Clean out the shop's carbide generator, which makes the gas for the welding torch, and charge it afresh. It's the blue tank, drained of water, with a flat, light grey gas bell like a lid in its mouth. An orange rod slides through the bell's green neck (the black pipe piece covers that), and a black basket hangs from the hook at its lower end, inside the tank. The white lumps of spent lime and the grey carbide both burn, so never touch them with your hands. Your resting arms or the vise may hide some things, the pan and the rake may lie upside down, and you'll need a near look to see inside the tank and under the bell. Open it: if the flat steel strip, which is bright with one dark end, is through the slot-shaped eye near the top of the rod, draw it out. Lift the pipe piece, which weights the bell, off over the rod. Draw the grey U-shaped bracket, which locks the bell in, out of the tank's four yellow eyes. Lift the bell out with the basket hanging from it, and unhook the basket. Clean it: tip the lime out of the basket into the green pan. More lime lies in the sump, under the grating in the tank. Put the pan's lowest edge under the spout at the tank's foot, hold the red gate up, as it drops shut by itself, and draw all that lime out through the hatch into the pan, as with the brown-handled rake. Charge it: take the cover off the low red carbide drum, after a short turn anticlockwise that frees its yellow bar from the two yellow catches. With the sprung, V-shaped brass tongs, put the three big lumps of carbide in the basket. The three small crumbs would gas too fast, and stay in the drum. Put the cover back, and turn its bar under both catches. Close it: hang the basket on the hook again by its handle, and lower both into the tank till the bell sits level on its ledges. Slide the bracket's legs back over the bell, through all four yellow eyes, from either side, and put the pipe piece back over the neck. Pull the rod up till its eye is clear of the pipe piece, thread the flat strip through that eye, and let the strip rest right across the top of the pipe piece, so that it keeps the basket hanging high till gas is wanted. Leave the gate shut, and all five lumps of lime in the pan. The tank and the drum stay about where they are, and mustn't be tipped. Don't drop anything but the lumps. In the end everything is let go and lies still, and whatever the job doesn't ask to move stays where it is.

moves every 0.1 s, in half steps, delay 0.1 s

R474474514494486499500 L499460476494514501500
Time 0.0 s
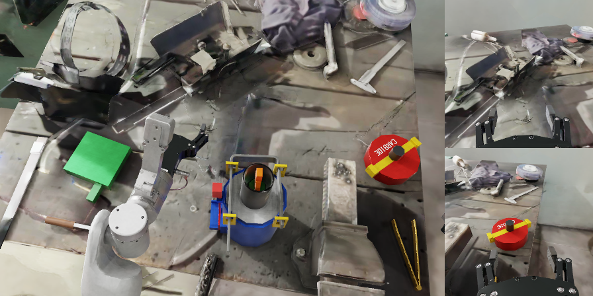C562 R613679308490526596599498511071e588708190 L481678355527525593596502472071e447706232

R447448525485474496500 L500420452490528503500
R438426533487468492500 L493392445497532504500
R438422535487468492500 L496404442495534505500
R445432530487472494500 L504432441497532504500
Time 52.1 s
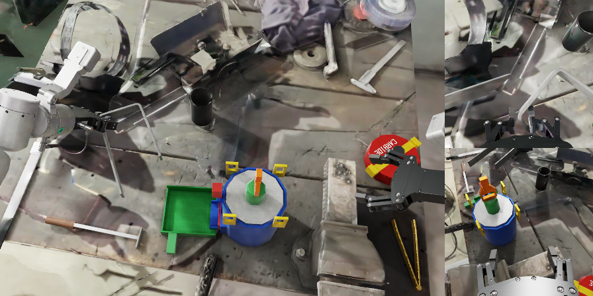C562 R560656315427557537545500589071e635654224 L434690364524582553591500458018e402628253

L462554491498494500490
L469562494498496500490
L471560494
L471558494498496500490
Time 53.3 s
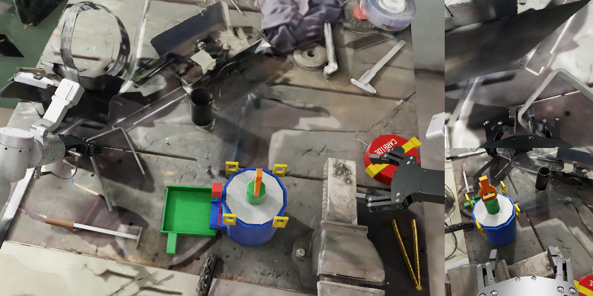C562 R560656315427557537545500589071e635654224 L421715363520582554594500465018e401637252

L500518498
L502520498
L502520498
L500518498
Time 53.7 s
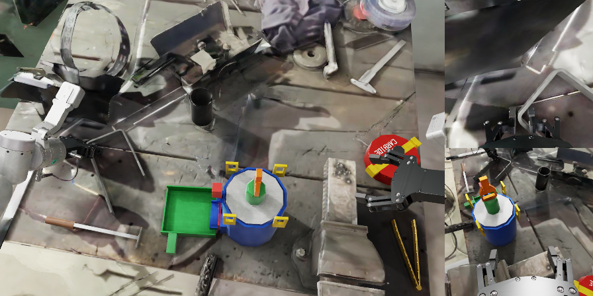C562 R560656315427557537545500589071e635654224 L420717363520582554594500465018e401638253

L500512498498500500518
L499510496498500500518
L499508496498500500515
L499508496
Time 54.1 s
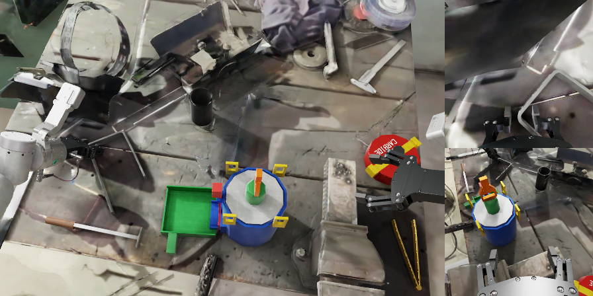C562 R560656315427557537545500589071e635654224 L420718363520581554594500466032e402638253

L499508496
L499510496
L501510496
L501510494
L499510494
L499508494
L499508494
L499508496
L499510494
L499510494
L499508496
L499508496
L499508494
L499510494
L499510494
L499508494
L499508494
L497508496
L497510494
L497510494
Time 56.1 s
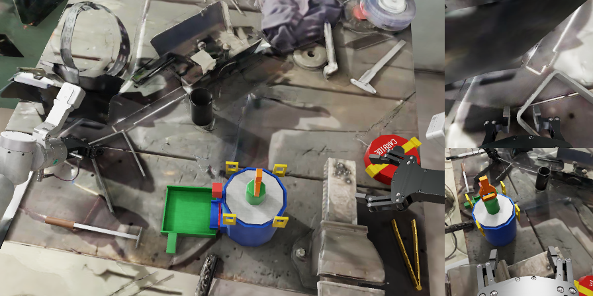C562 R560656315427557537545500589071e635654224 L421718363520581554594500465034e402638253

L499510494
L499510494
L499510494
L499510494
L499510494
L499506496
L500504498
hold
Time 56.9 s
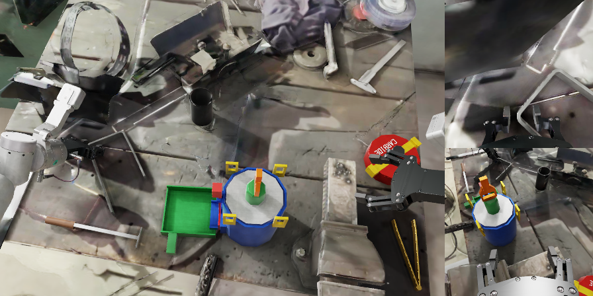C562 R560656315427557537545500589071e635654224 L420719363520582554594500466034e401638253

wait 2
L501458494
L504414487
L524390485506504499525
L545398476508508497525
L557428470506510497516
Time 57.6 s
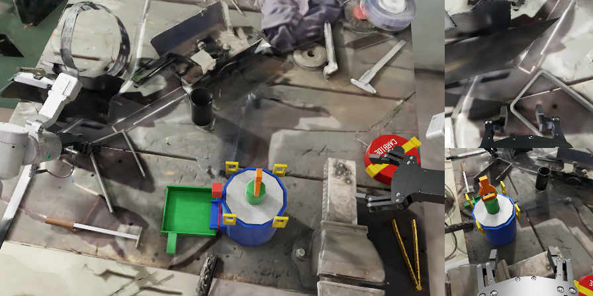C562 R560656315427557537545500589071e635654224 L424705359521582553593500464048e399635248

L559450472506510497500
L560464470506510497500
L534476483504506497500
L536478483504506497500
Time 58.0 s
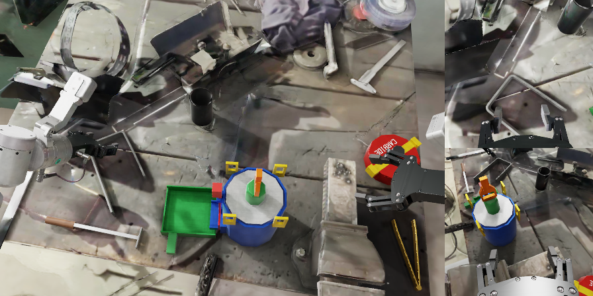C562 R560656315427557537545500589071e635654224 L435696353526580554591500458057e396634242

L547472475504508497500
L560466470506510497500
L534478483504506497500
L536478481504506497500
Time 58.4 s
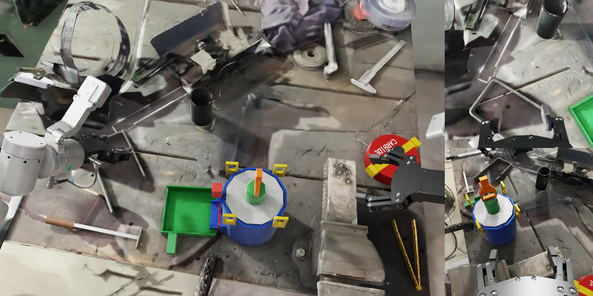C562 R560656315427557537545500589071e635654224 L444691348530578554588499453057e395634240

L547472475504508497500
L560466470506512497500
L534478483504506499500
L536478481504506497500
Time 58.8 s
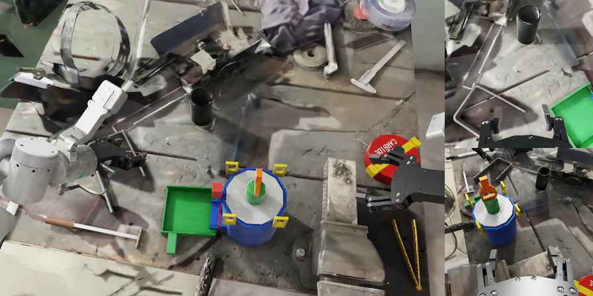C562 R560656315427557537545500589071e635654224 L453687344534577554585499448057e394633238

L549472475504508497500
L560466470506510497500
L536476481504506499500
L536478481504506497500
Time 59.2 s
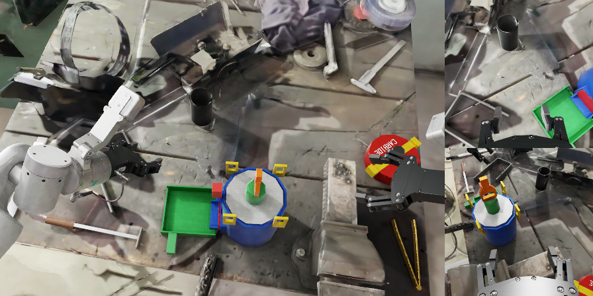C562 R560656315427557537545500589071e635654224 L463682339538575554582499443057e394633238

L547472475504508497500
L560466470506512497500
L536476483504508499500
L538480483504506497500
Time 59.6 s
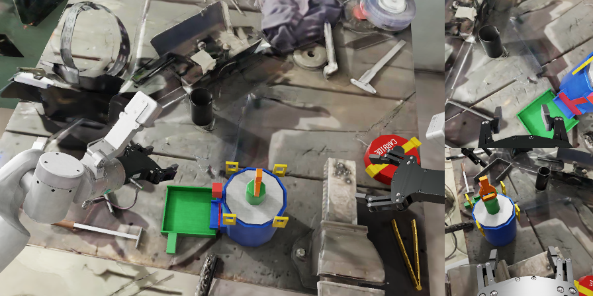C562 R560656315427557537545500589071e635654224 L472678334542573553579499439057e394633238

L551476475504506497500e503506510
L564470467506510497500
L539486479502506500500
L539490479502502500500
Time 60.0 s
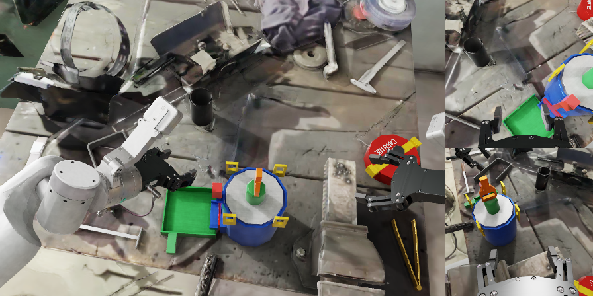C562 R560656315427557537545500589071e635654224 L481673329545571553576500435057e395633240

L553486471504502497500
L566482463504504497500
L539488479
L541490478504500497500
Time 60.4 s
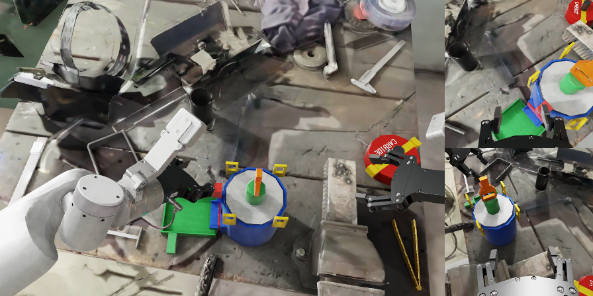C562 R560656315427557537545500589071e635654224 L491671323546571554576499435057e396632243

L553492473504496497500
L562494463504498499500
L541494476
L532496482
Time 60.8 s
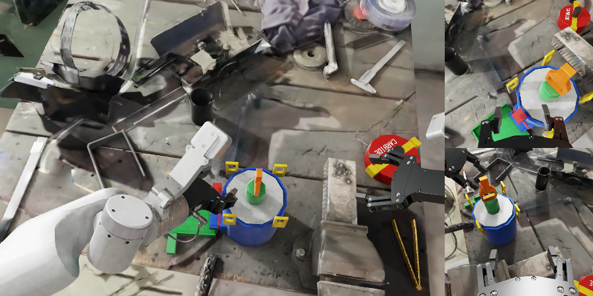C562 R560656315427557537545500589071e635654224 L500670318546569556577500437057e399630247

L532494484502498498500
L532494482
L526496484
L521496489502500500500
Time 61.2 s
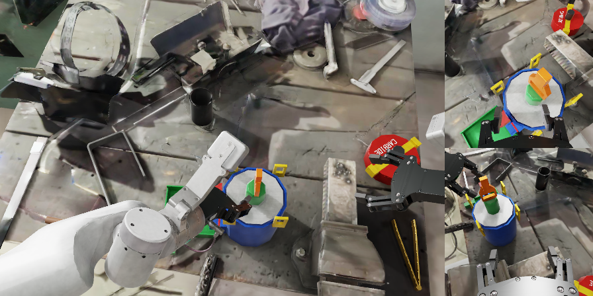C562 R560656315427557537545500589071e635654224 L506670315546568557578500438057e401629251

L517496490
L515496492
L515496492502498498500e508508511
L515496492e508508511
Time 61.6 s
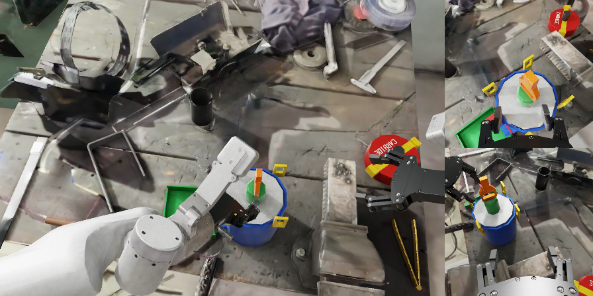C562 R560656315427557537545500589071e635654224 L509669313546568558579500438057e403628254

L515502490
L509500495
L504498497
hold
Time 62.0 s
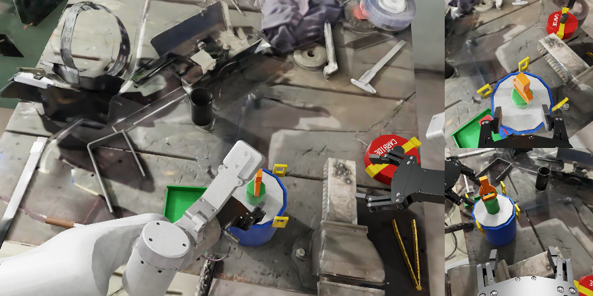C562 R560656315427557537545500589071e635654224 L511669312546567558579500439057e404629256

hold
L510510511509490495500
L519522522519478489500
L517526504509488495500
L516526500505492495500
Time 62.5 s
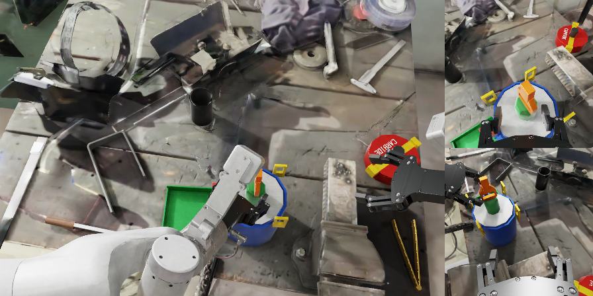C562 R560656315427557537545500589071e635654224 L513671315543560568584501446057e406631259

L514518514511486492500
L515526508509488493500
L510520503505492495500
L506518501
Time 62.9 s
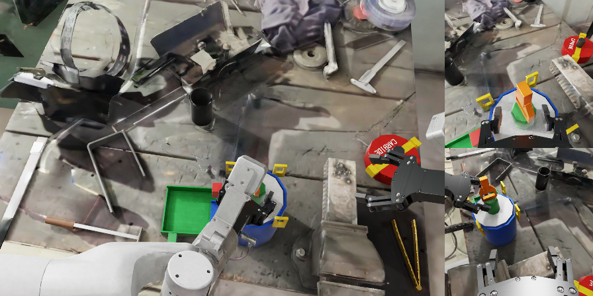C562 R560656315427557537545500589071e635654224 L515674317539553575589500454057e410633263

L507516505
L505514507
L505514507502498500500
L505514507
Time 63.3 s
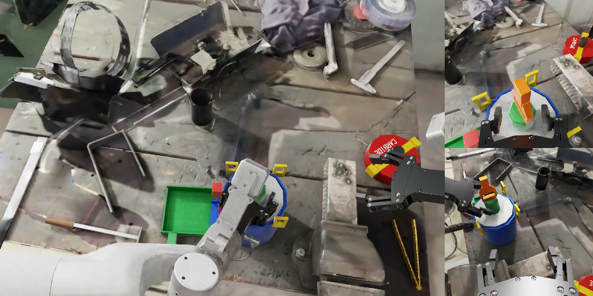C562 R560656315427557537545500589071e635654224 L516677318539552576589500455057e412635265

L503514504
L500506502
hold
L500502502500500498460
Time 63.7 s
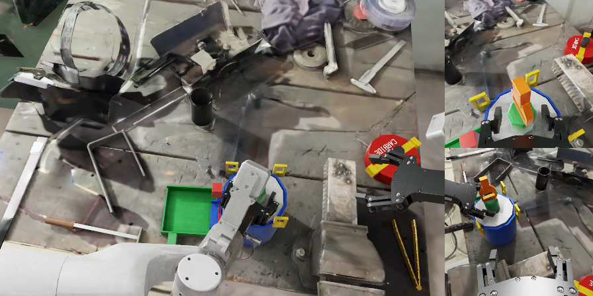C562 R560656315427557537545500589071e635654224 L517679319538552577589500455057e413636266

L500502502500500498460
L498502500500500500460
L498500500500500500463
L498500500500500500463
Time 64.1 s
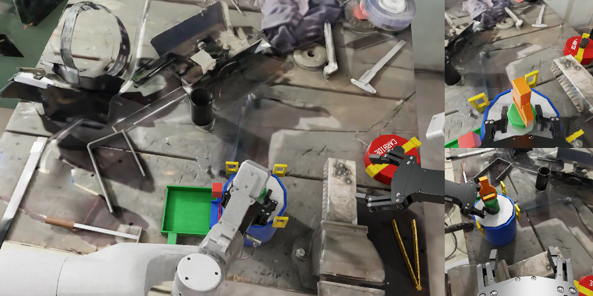C562 R560656315427557537545500589071e635654224 L517679319539551577589500455039e413636266

L498500500500498500463
hold
hold
hold
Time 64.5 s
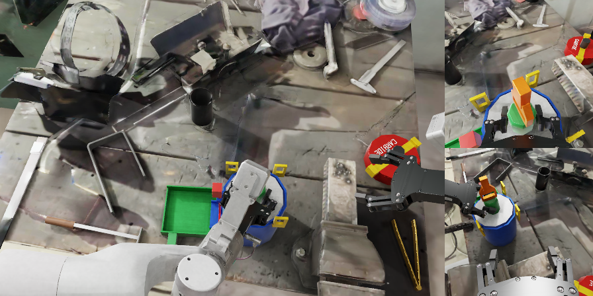C562 R560656315427557537545500589071e635654224 L517679319538551577589500455039e413636266

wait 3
L500480500
L500458500
L502440502
L503430504
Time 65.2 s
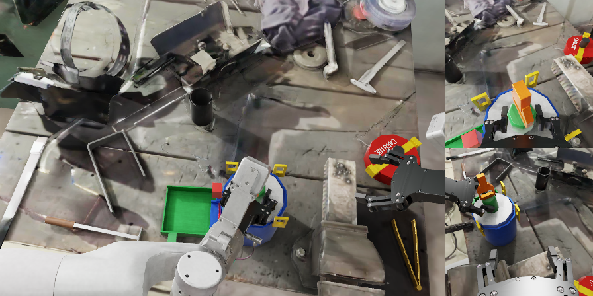C562 R560656315427557537545500589071e635654224 L517675319538553576590500456039e413634265

L503406506504512499490
L503384506504520499490
L499364510507522495490
L499362508507524495490
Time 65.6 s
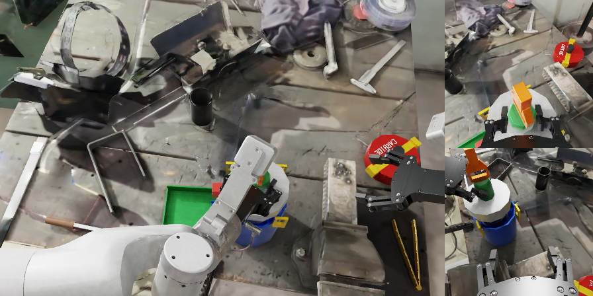C562 R560656315427557537545500589071e635654224 L518659318545555570584500446039e410628262

L494380533506524497490
L495398553506524497490e497498496
L489442570504516497490e505514509
L492480576501512496490
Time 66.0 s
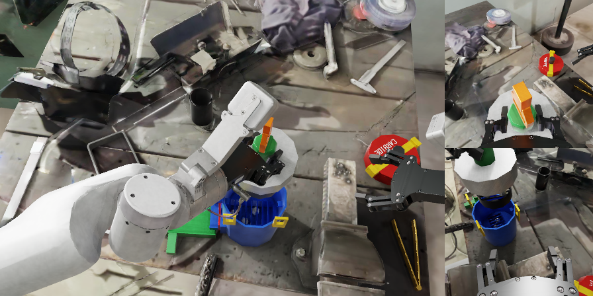C562 R560656315427557537545500589071e635654224 L518639324558553562573501431039e407625258

L496504575500514498490
L497498551500508498490
L497496551500506498490
L500496561502512498490
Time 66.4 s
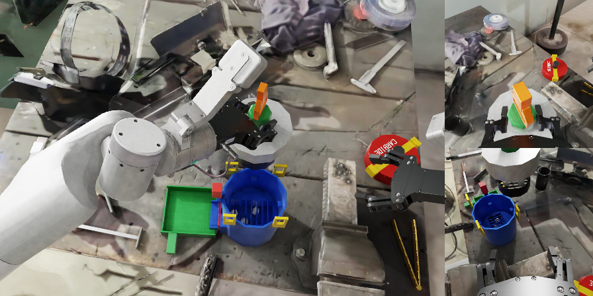C562 R560656315427557537545500589071e635654224 L517640336564552556566500425039e410628262

L494500575500512498490
L495500551500508498490
L497498551500508498490
L500498563500514498490
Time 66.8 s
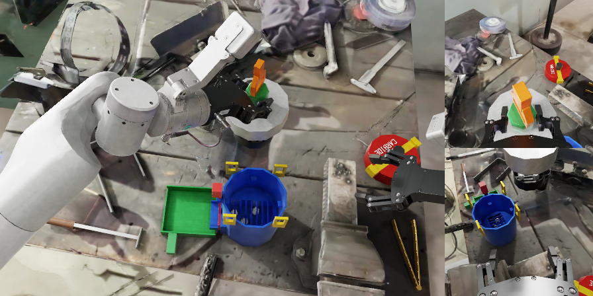C562 R560656315427557537545500589071e635654224 L516641348568552551560500420039e414628266

L496498577502512498490
L497492551502506498490
L498500547502508498490
L502510556502514500490
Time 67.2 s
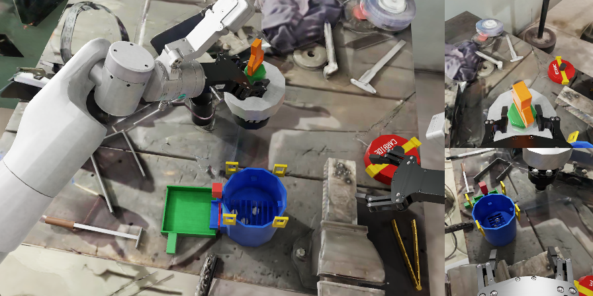C562 R560656315427557537545500589071e635654224 L516643359573552545553499415039e420627271

L497520571502514500490
L498508545502508498490
L498524529500504498490
L503546522500508498490
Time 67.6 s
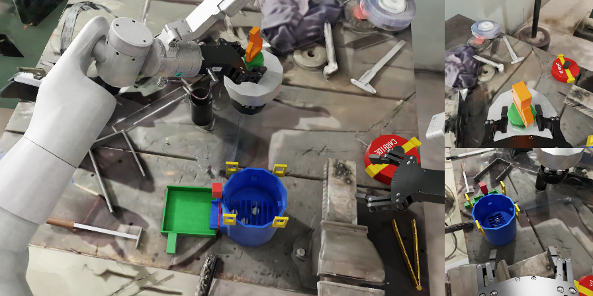C562 R560656315427557537545500589071e635654224 L516648370576552539546500411039e429627276

L501564526500508500490e529536518
L498540516e518528512
L503536508499504496490
L506546503502506498490
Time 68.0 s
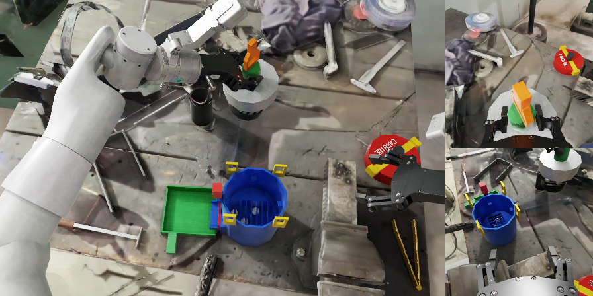C562 R560656315427557537545500589071e635654224 L516659373577553535542500409039e433632278

L504568501500504500490
L502544502
L500542502500504498490
L503550504502506498490
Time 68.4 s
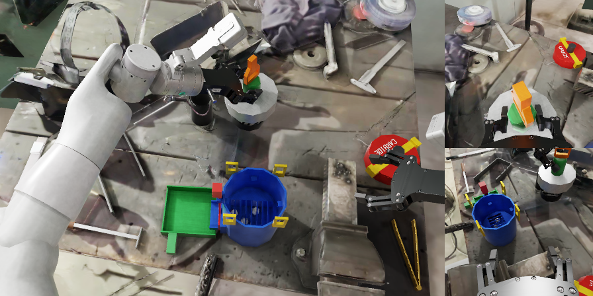C562 R560656315427557537545500589071e635654224 L517670373579553533539500408039e434637279

L503570504
L502544502
L502536502500502498490
L503534504
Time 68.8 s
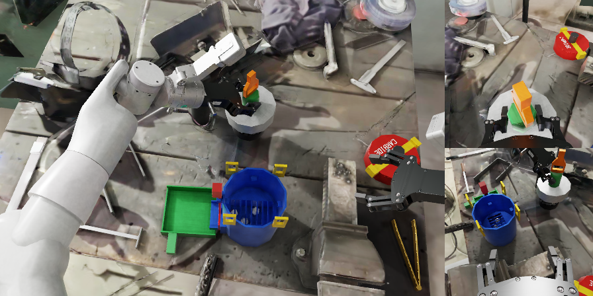C562 R560656315427557537545500589071e635654224 L517682374579552531537500407039e436642280

L502540502500502500490
L500522502
L502514502
L502514502e506518499
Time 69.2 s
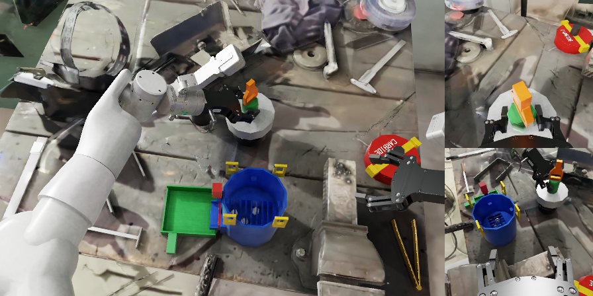C562 R560656315427557537545500589071e635654224 L517689374580553530536500407039e438645280

L500514502e506518499
L502500502
L502502502
L502506502
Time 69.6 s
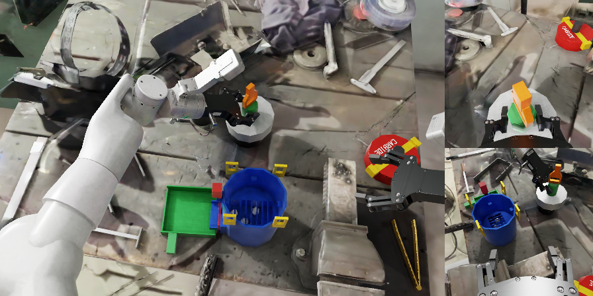C562 R560656315427557537545500589071e635654224 L517693374580553530536500407039e439648280

L500510500
L500508500
L500506502
hold
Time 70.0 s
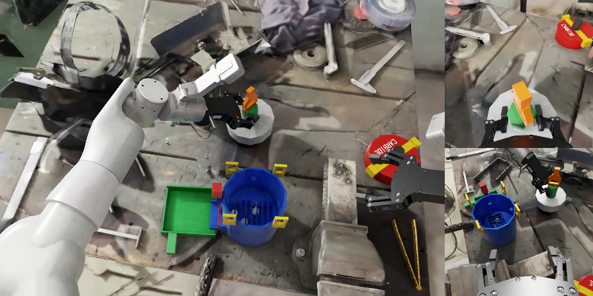C562 R560656315427557537545500589071e635654224 L517695374580552530535500406039e439649280

hold
L500496502
L500496502
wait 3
L507498493500504498490
L516498484
L520500481500504500490
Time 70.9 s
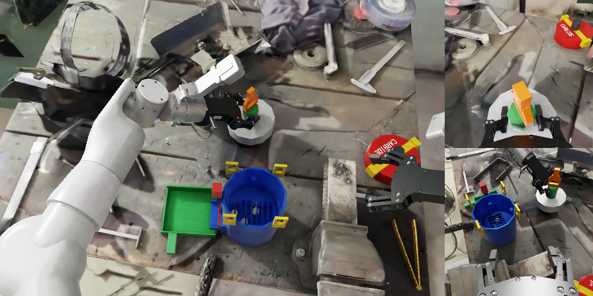C562 R560656315427557537545500589071e635654224 L518695373580552529534500406039e440649280

L517500478500506500490
L507502489
L499502496
L498482498
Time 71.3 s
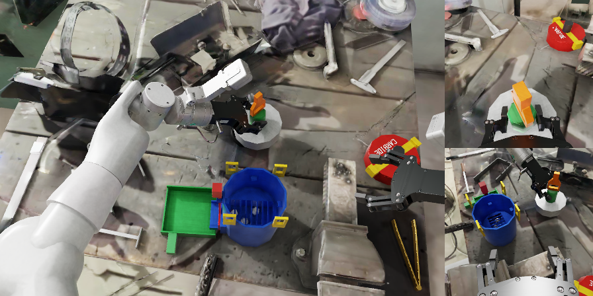C562 R560656315427557537545500589071e635654224 L521695370581551527531500405039e438649280

L498462498
L498446502
L498444502
L498466500
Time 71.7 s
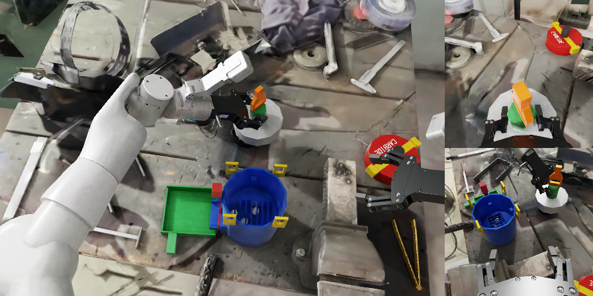C562 R560656315427557537545500589071e635654224 L521688370581552527532500405039e437646280

L498484502
hold
hold
hold
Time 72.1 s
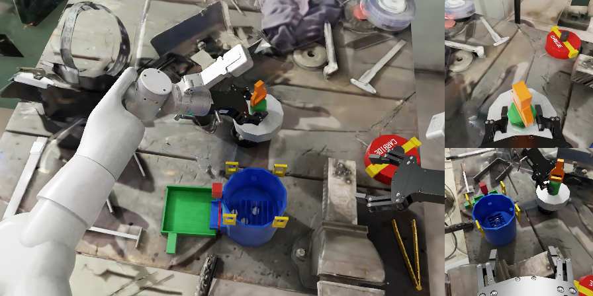C562 R560656315427557537545500589071e635654224 L521685370581552527532500405039e437644280

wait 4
L485460510500494500490
L470420520500486500490
L447428527502478500490
L434466523502474500490
